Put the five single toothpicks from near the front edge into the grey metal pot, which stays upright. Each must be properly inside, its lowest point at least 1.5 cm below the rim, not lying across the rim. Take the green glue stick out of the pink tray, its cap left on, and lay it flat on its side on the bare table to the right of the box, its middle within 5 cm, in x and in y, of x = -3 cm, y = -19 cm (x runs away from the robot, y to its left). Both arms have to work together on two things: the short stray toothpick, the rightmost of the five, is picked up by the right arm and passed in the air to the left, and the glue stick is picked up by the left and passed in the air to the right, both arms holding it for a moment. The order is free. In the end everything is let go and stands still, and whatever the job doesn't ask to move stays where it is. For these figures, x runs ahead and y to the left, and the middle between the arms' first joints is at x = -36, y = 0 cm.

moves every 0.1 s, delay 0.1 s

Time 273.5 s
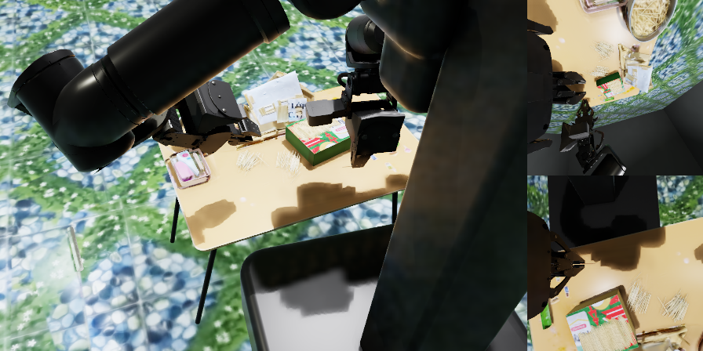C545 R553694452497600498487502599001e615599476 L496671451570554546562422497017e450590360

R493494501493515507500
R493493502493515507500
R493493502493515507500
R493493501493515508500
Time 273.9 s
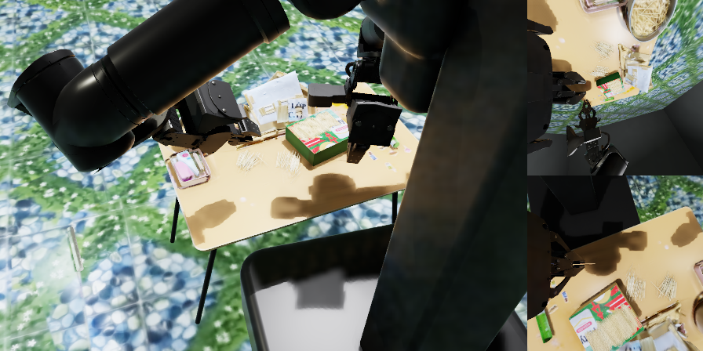C545 R549691453485598490507511599001e624599475 L496671451570554546562422497017e450590360

R493493501493516508500
R493493500493516507500
R493494501493515507500
R493494501493515508500
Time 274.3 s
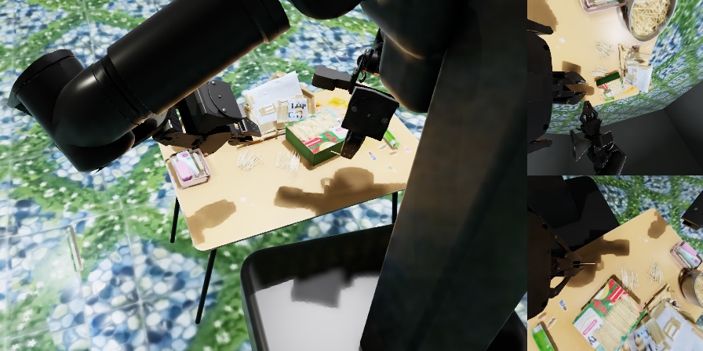C545 R546689453473595486525521595001e631600473 L496671451570554546562422497017e450590360

R494494501493515508500
R494493501493515507500
R494493501493515507500
R493494501493515507500 L508501503501501497500
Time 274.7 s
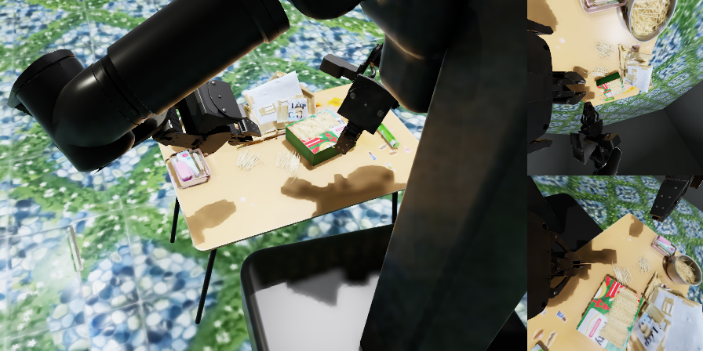C545 R542685454458589484543535583001e640602469 L496671451570554546562422497017e451591361

R494494500492515507500 L516502505501502493500
R494494500493515508500 L529504509502503488500
R494494501493516508500 L536505513504504485500
R495494499492515507500 L540506514504505484500
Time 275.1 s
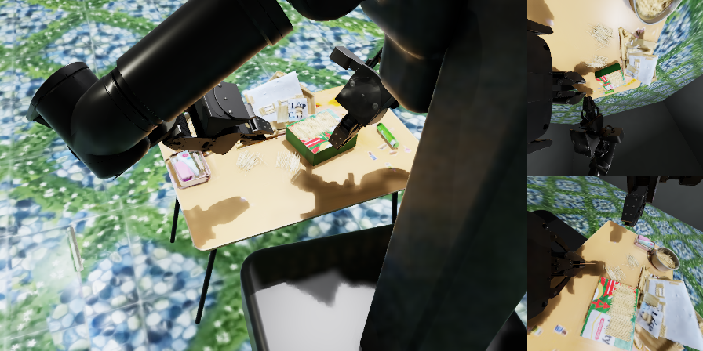C545 R538682455444582487555549568001e647603464 L507671454580539544548413490017e455598365

R494494500493515507500 L539506514503505484500
R494494501493515507500 L536507515502504488500
R495494499492514507500 L533509514501502492500
R496496499494511505500 L524506511500501496500
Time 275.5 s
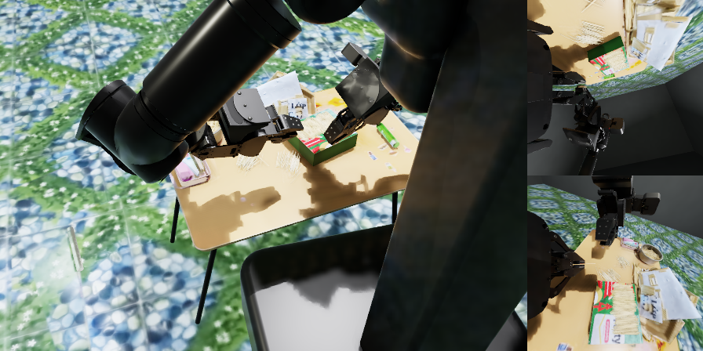C545 R535679456433574491562561550001e651605458 L523674460589522541531406485017e463608373

R498498499496508503500e506507485 L517505508
R499499499498504502500e503505489 L507502505
L503501501
hold
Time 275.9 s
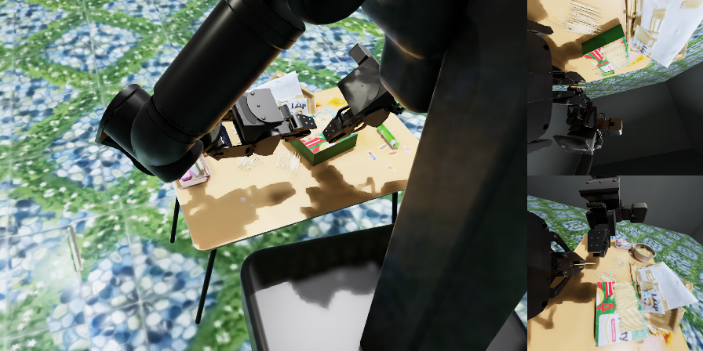C545 R535679456431572494563565543001e653607454 L527675462589521540530406485017e466611376

hold
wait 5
L506502504
L513503506
L515503506
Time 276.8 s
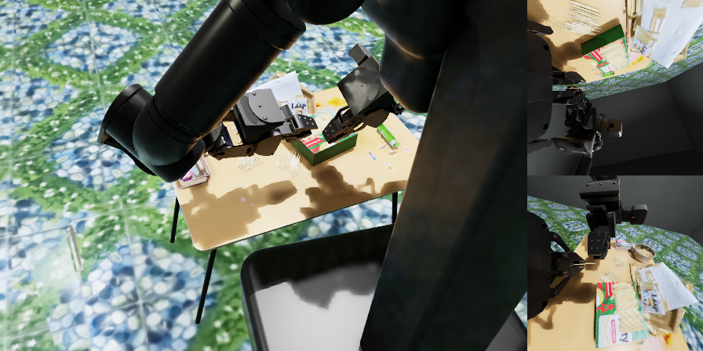C545 R535678456431572494563565543001e653607454 L528675462589522540530406485017e467611377

L513503505
L507502504500500500484
L502500502501500500484
L499500500501500500491
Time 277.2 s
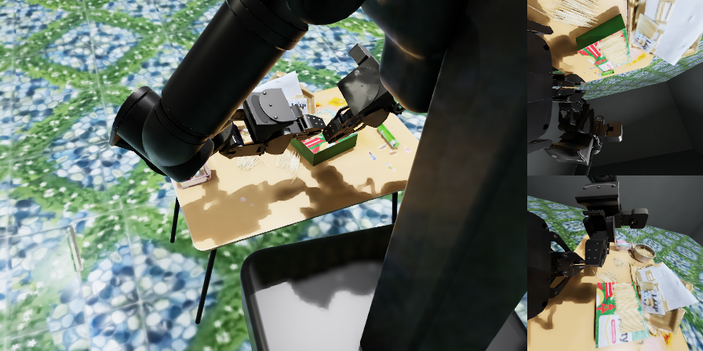C545 R535678456431572494563565543001e653607454 L533676464589522540530406485005e469613379

hold
hold
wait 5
R501500500500500500519
R502499500500500500519
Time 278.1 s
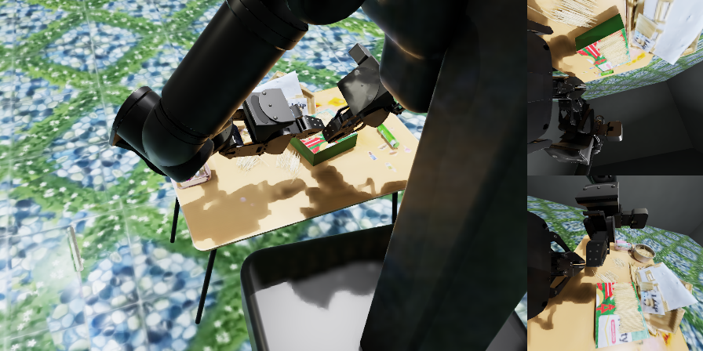C545 R535678456430572494563565543004e654606454 L532676464589521540530406484001e469613379

R508493501500500500514
R514488502
R526485506502501498524 L492501504499499505500
R535483509503501497524 L483503508498499509500
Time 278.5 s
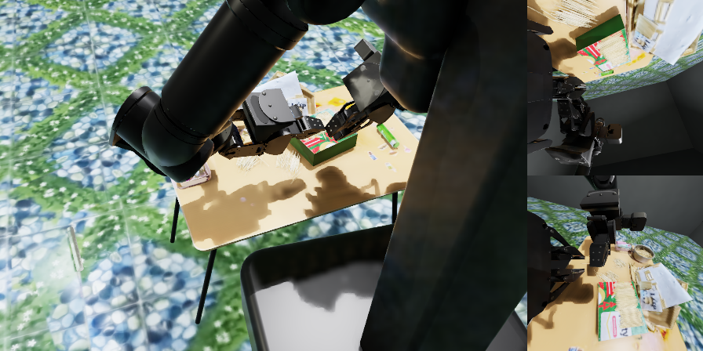C545 R540674456431572494563564543025e659602454 L531677464588525541533407485001e468612379

R541489513504502496516 L467502516497498516500
R543496515505503495505 L456503523496497523500
R545501515506503494500 L447501527496497526500
R545501515506502494500 L446501528496497527500
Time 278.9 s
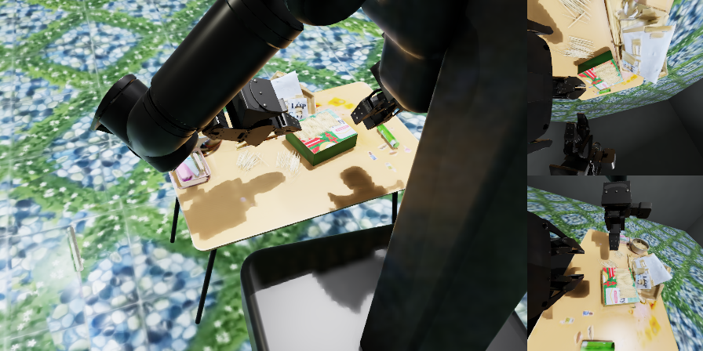C545 R555671461435576500568558545041e668594454 L517681470577549541556418493001e463608380

R542500514505502494500 L444502528496497528500
R539500514505502494500 L444502528496497529500
R529500510504502496500e514483493 L443502528495497529500
R521500507503501497500e510489494 L444502529495496528500e505498530
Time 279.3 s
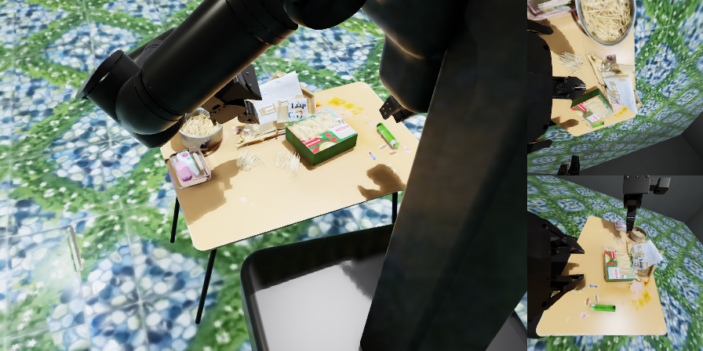C545 R570672466441580508573549547041e676584453 L493684480547579538586448502001e460604388

R511500503 L446503528495497527500e508499532
R504500502 L448503527495496527500
L456506523497497522500
L468512517497498516500
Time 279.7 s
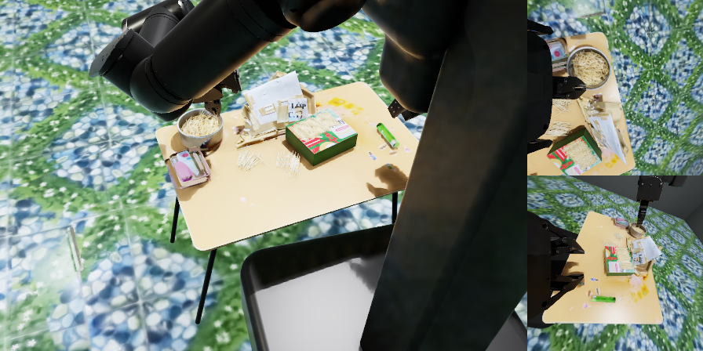C545 R574672468443581509575547547041e679581451 L469686491507594533599490509001e463603402

L478520510497499510500
L487523508499500505500
L492521503
L496518501
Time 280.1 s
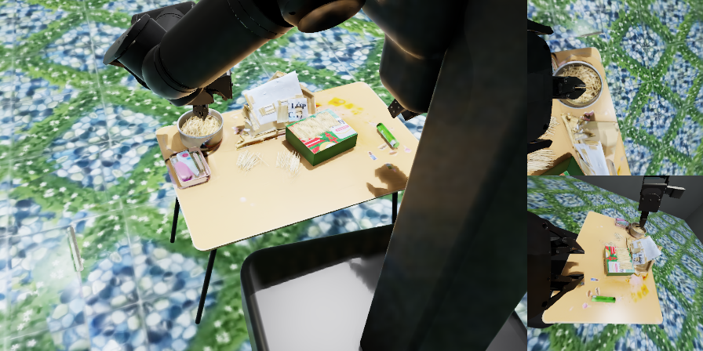C545 R574672468443581509575547547041e679581451 L461695494497595531599500510001e466602408

L499509502
L500502501
L500499503
L500498503
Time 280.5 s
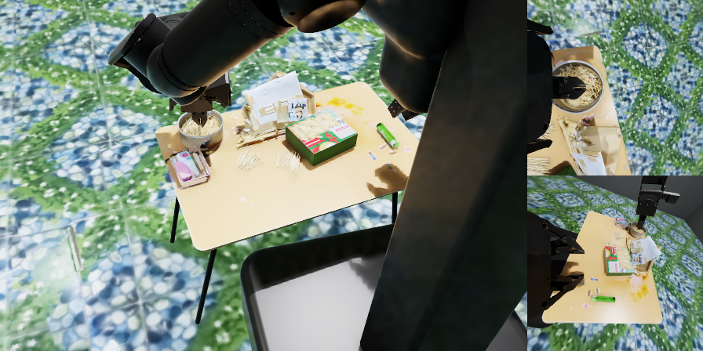C545 R574672468443581509575547547041e679581451 L461698494497595530599500511001e467603409

L501498502
L501498502
hold
hold
